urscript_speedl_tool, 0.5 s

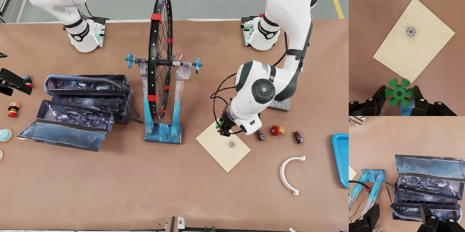R -464 547 270, 25 97 -1, -96 25 7, 70. L 191 871 258, -13 99 1, -20 -2 -98, 48. Camera 1062, -1 94 33, 100 1 0

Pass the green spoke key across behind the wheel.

speedl(in_tool([-0.043, -0.205, -0.011, 0.34, -0.10, -0.06]), a=5) # right
rq_move(92) # right
speedl(in_tool([-0.067, -0.092, -0.248, -0.04, -0.31, -0.10]), a=5) # left
rq_move(234) # left
